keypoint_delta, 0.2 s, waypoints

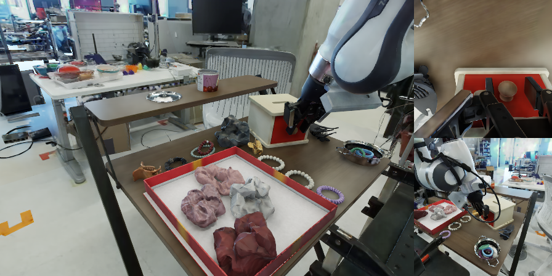R 260 273 601, -10 94 32, -95 1 -32, 43. Camera 336, 2 46 89, 100 -4 0

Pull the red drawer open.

R498505504497499498505499502
